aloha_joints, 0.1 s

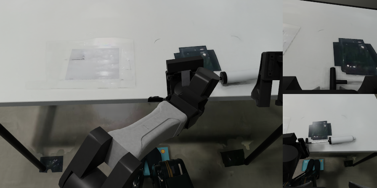R joints 0 79 91 -55 -1 0, 345 -246 221, 73 2 -69, 1 -100 -1, 73. L joints -42 136 107 -6 -39 -29, 515 -94 16, 90 4 -44, 9 -99 9, 40. Camera 65 33 639, 57 -1 -82, -1 -100 0
[-0.738, 2.376, 1.876, -0.099, -0.686, -0.509, 0.54, 0.007, 1.380, 1.589, -0.963, -0.013, 0.007, 0.99]

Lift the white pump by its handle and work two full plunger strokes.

[-0.733, 2.400, 1.906, -0.097, -0.661, -0.504, 0.53, 0.007, 1.380, 1.589, -0.963, -0.013, 0.007, 0.99]
